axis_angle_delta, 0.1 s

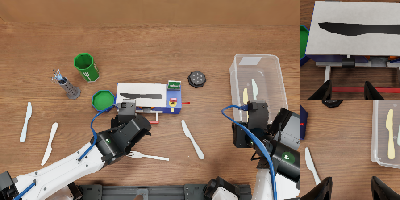R 208 -312 209, 52 3 -85, 4 -100 -1, 43. L 270 46 113, 70 -4 -72, -5 -100 1, 35. Camera 53 -32 861, 35 1 -94, -1 -100 -1

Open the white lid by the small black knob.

right position: 0.1 -0.3 0.3; rotation: 0.00 -0.72 0.70 4.1; gripper: 4.4
left position: 0.2 -0.1 0.3; rotation: 0.06 -0.91 0.40 0.7; gripper: 3.6
